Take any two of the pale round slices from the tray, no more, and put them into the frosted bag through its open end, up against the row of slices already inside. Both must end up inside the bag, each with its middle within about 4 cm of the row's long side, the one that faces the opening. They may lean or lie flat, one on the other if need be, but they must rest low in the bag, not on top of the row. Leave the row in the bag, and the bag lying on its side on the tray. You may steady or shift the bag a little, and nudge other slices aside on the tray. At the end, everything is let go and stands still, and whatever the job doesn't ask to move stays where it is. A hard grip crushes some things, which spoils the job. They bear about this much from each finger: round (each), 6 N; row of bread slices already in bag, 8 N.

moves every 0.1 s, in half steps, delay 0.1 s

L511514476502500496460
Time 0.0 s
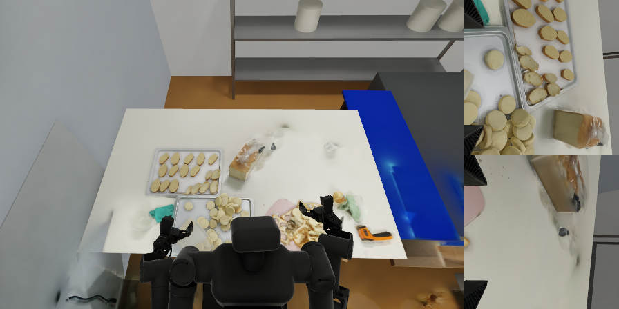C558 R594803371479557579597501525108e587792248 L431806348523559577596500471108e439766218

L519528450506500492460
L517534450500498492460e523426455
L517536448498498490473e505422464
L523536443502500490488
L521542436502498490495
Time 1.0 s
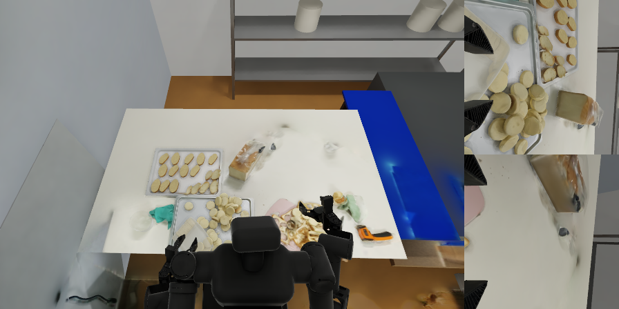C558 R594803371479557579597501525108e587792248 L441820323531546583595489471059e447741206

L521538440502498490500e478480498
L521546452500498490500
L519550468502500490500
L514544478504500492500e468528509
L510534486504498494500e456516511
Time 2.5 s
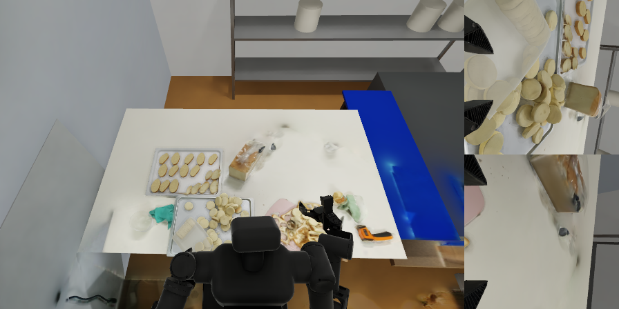C558 R594803371479557579597501525108e587792248 L447839314534539586594481472059e429747211

hold
Le488500506
Le488500506
hold
hold
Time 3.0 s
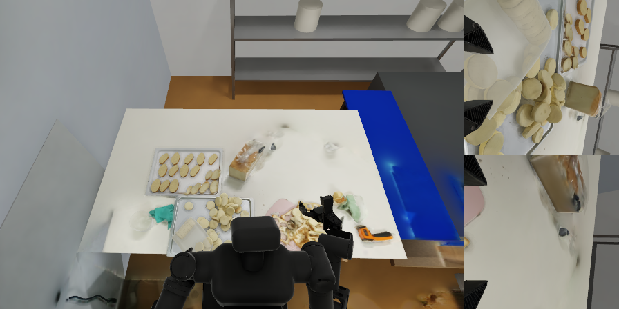C558 R594803371479557579597501525108e587792248 L447839314534538586594480472059e428748213

hold
L500512512506502498500
L501524526514504496500
L503526528512502498500
L503524524508500498500
L508518516e486528520
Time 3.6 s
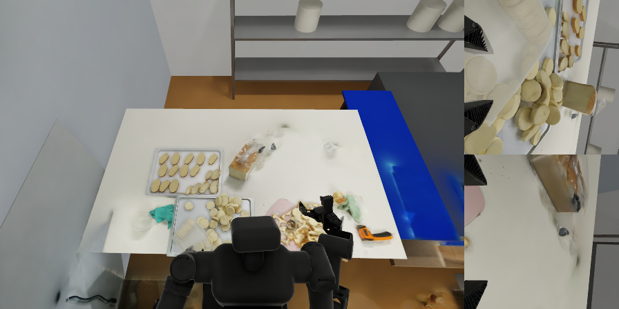C558 R594803371479557579597501525108e587792248 L447844318536532588593481469059e428757216

L506518514e482518518
L506510508500502500495
L502502504500500500495
L500500502500500502495
L500500502500500502495
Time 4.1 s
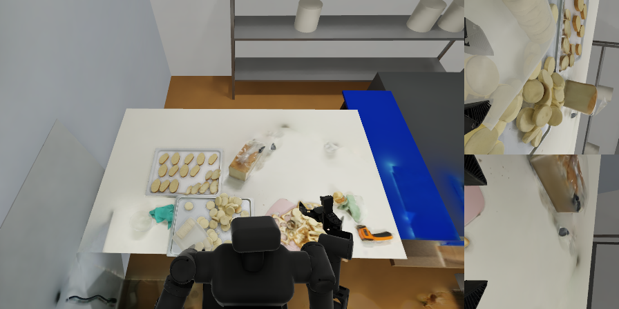C558 R594803371479557579597501525108e587792248 L448846320536531588593481469055e427760218

L500500502500500500495
L500500500500500500495
hold
hold
hold
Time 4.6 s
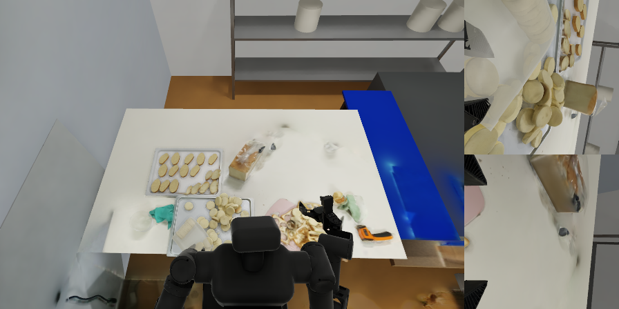C558 R594803371479557579597501525108e587792248 L448846320536531588593481469050e428760218

hold
L494496500502490502500
L486494500504478504500
L486494498504474502500
L488496498504478502500e514502496
L490496498504482502500e498502502
L496498498504486502500
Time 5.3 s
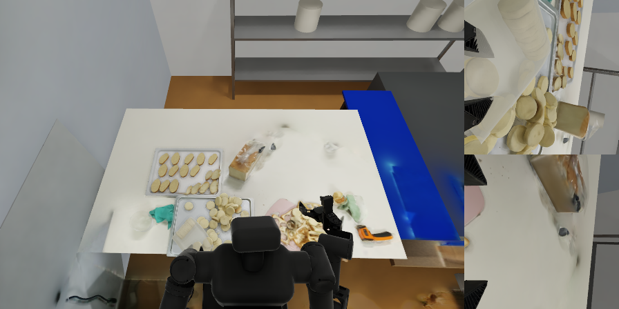C558 R594803371479557579597501525108e587792248 L444845320517529594598485487050e433761216

L494498500504484502500
L490496500504482502500
L492496500502488500500e484502506
L498500502e470500509
L504500502
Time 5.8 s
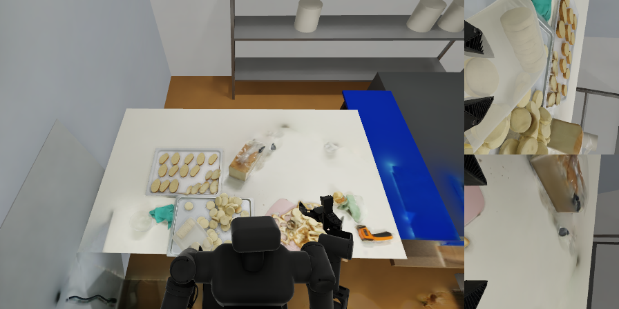C558 R594803371479557579597501525108e587792248 L443844320507527596599486497050e435761216

hold
hold
hold
L492502506498486504500
L486504512496472510500
L488502516496468510500
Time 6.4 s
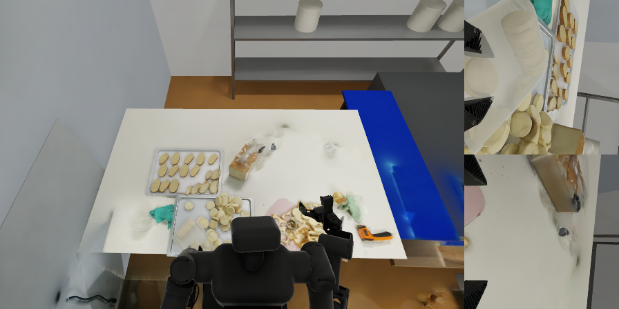C558 R594803371479557579597501525108e587792248 L442845321496529596599490507050e437762216

L486500518498468510500e518514504
L486500518498468510500e508518510
L496502520498470508500
L490500518498468506500
L484500520498466504500e524526515
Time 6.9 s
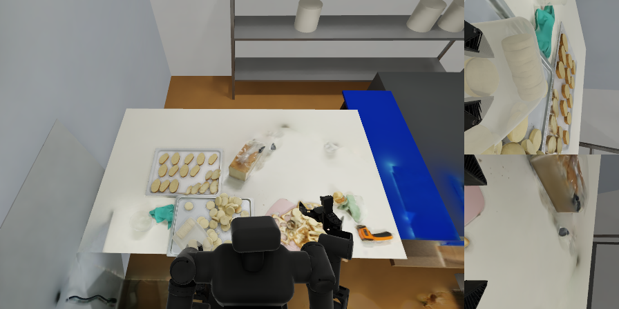C558 R594803371479557579597501525108e587792248 L437846324468530590594499534050e445766216

L480498520500468502500e506528518
L490496522502476498500
L492498514502480498500
L492498512500484498500e488520518
L490500510500486500500e470520519
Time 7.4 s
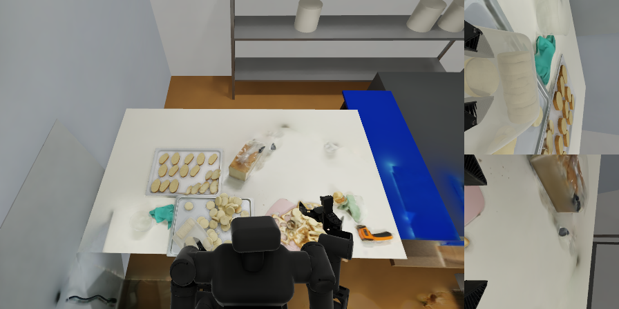C558 R594803371479557579597501525108e587792248 L432846327444531577581500559050e450772220

L494498514502490500500
L496500510500490498500
L494500508500488498500e482518518
L498498508502492500509e464518521
L510498512502500500509
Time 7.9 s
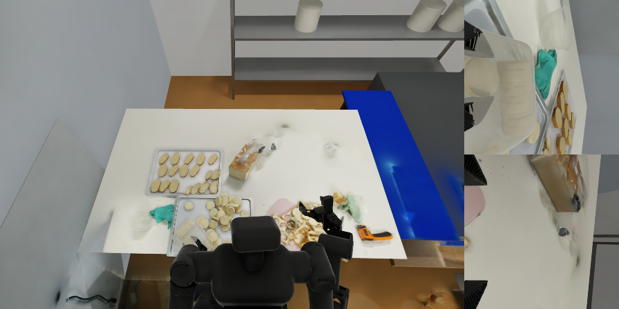C558 R594803371479557579597501525108e587792248 L430846328437531571575500566051e447775223

L508500504500502500507
Le488502504
Le488502504
hold
hold
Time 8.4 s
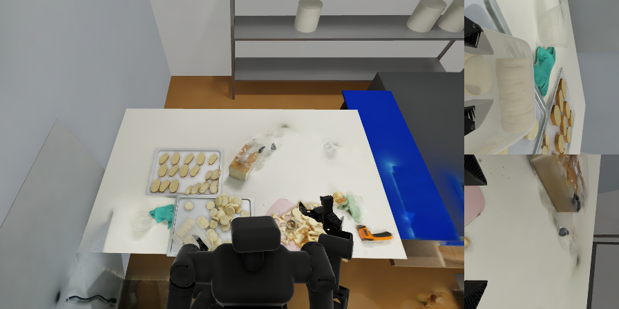C558 R594803371479557579597501525108e587792248 L431846329438530572576500566058e442776224

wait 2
L512496482500502498500
L527490463500506496500
L539490453500512494500e462474487
L543488455502516494500e452476493
L549488475506526492500
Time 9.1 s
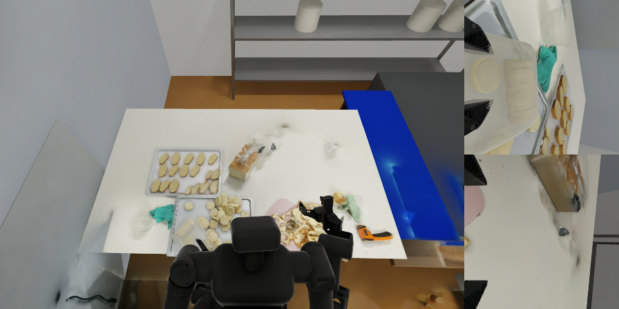C558 R594803371479557579597501525108e587792248 L436843323442531576579496562058e439773223

L552488487506532488500
L548486495508536488500
L546486495508534488500
L528496495502520494500
L524496497500518494500
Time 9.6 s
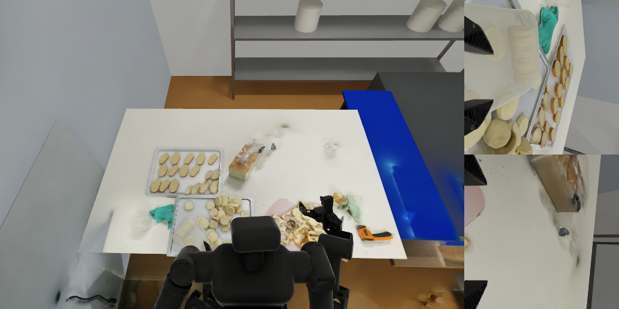C558 R594803371479557579597501525108e587792248 L448839321469529590592484537058e427768223

L530492499502522492500
L526492499502522492500
L516496498502512494500
L512496498502510496500
L516498498500512496500
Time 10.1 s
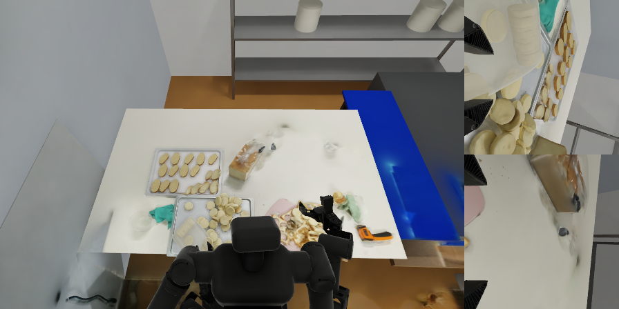C558 R594803371479557579597501525108e587792248 L454838321484529595595478522058e420766225

L514498500500512496500
L514496500502510496500
L512494500502510496500
L510498500500510496500
L512496500502508496500
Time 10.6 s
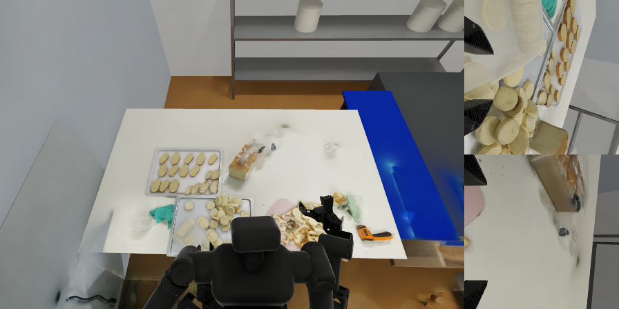C558 R594803371479557579597501525108e587792248 L457837321494528596596474513058e417765227

L510496500
L504500500
hold
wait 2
L504512506500504502500
L506524514502508504500
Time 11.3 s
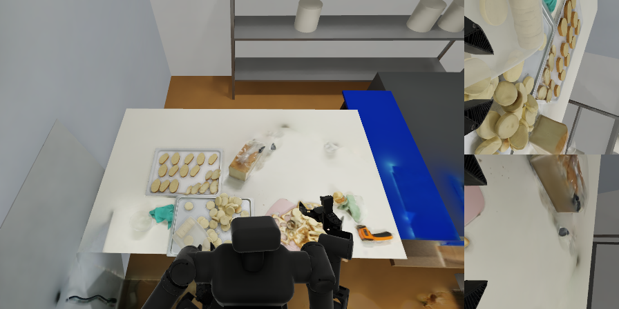C558 R594803371479557579597501525108e587792248 L458837322497527596596473511058e416766228

L502526516502506504500
L502520514
L504516510
L504516510
L502510506500500500495
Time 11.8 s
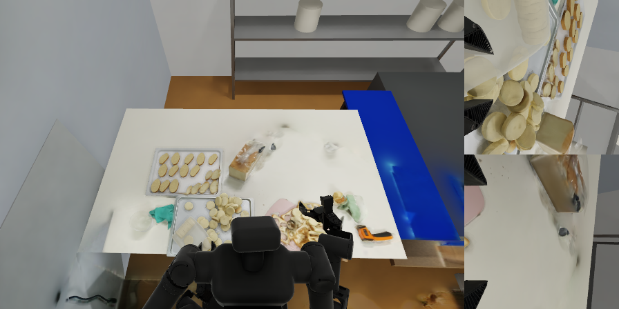C558 R594803371479557579597501525108e587792248 L459842325499526596596475508058e417770230

L500504502500500500495
L500502498500500500495
L500500498500500500495
L502500500500500500495
L502500500500500500495
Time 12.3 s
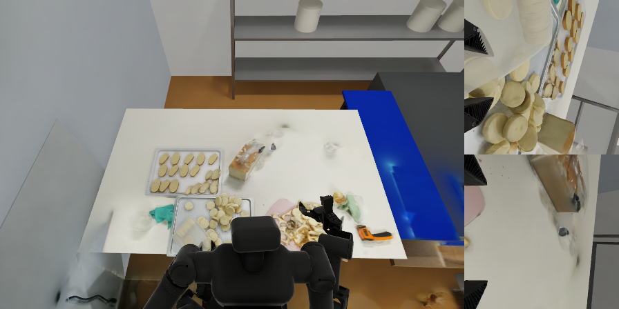C558 R594803371479557579597501525108e587792248 L459843325499526596597475508051e418771231

hold
hold
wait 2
L492498506500494506500
L484496510500490512500
L480494512500490512500
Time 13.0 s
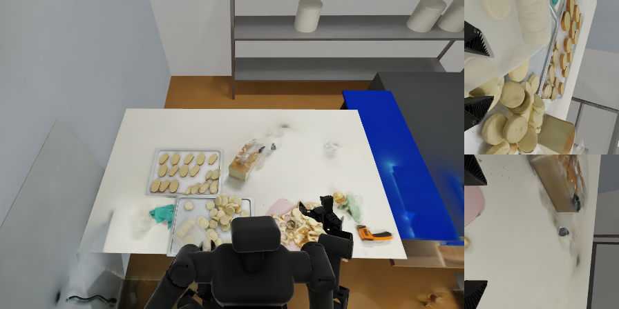C558 R594803371479557579597501525108e587792248 L458843326495526596597479511050e419771230

L482494508500492508500
L486496508500494506500
L488498506500494508500
L488496506500494508500
L488496504500494506500
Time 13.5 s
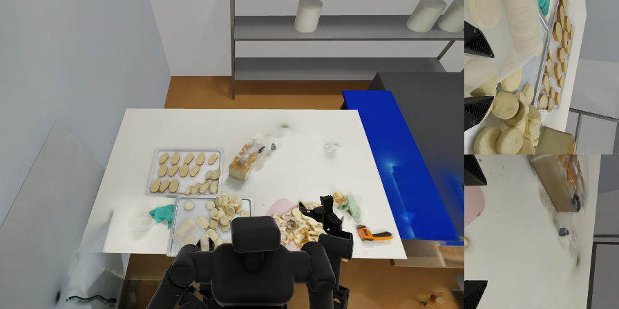C558 R594803371479557579597501525108e587792248 L455842328488526596598486516050e420771229

L488496504500494506500
L492498502
L496500502
hold
hold
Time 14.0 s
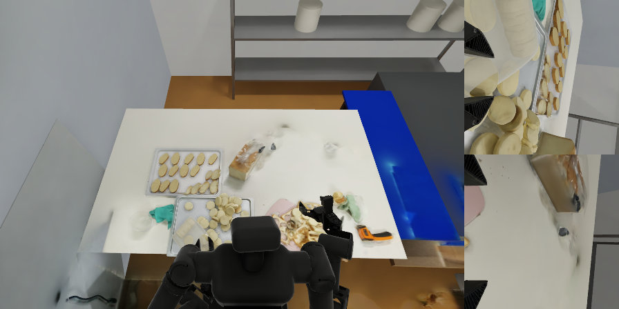C558 R594803371479557579597501525108e587792248 L454841329485525596598489519050e423772229

L496500500
L496500500
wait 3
L478506505506494504500
L458512511512486510500
L456512521512482510500
L461508527508482508500
L469502529506482506500
L475500527504486504500
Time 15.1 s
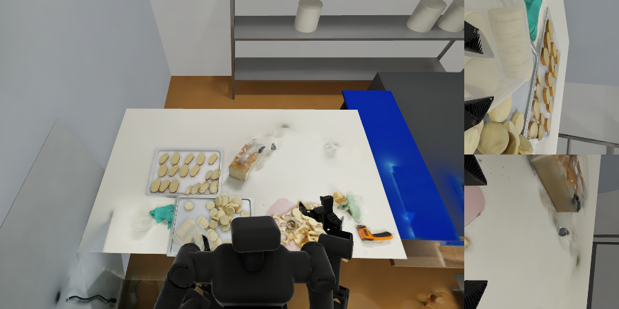C558 R594803371479557579597501525108e587792248 L443844334469517594594494532050e428777231

L481500524504490502500
L484500520504490504500
L488500516502492502500
L492498512502494502500
L492498510
